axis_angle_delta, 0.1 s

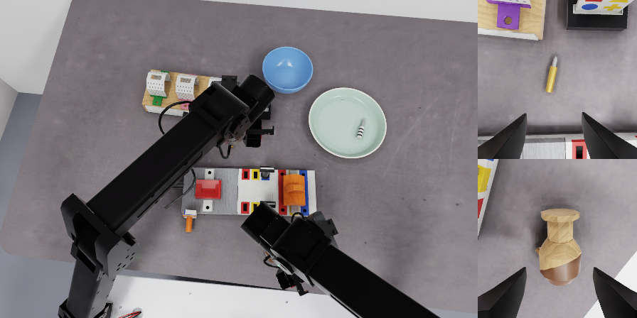R 168 -79 56, 0 0 -100, -89 -46 0, 58. L 409 42 104, 26 1 -97, 7 -100 1, 46. Camera 144 5 763, 31 3 -95, 9 -100 0

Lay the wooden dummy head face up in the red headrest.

right position: 0.0 0.0 -1.3; rotation: 0.13 -0.97 -0.21 0.3; gripper: 5.7
left position: 0.0 0.0 0.0; rotation: 0.65 0.72 0.23 0.1; gripper: 4.6
